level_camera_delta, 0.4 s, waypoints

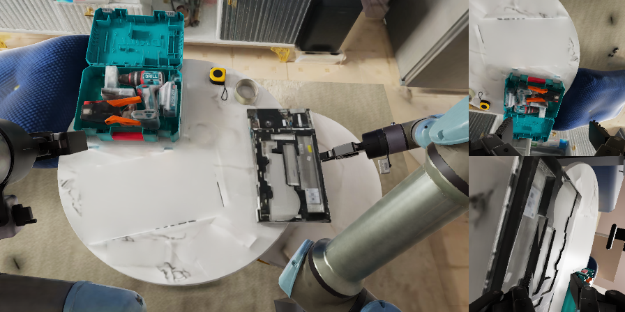R 345 876 364, -86 50 -10, -46 -84 -28, 47. L -240 462 195, -10 88 46, -98 -1 -19, 87. Camera 963, 8 92 38, 100 -9 0

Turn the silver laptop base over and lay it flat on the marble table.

R545569503474517527512 L500500500500500500501
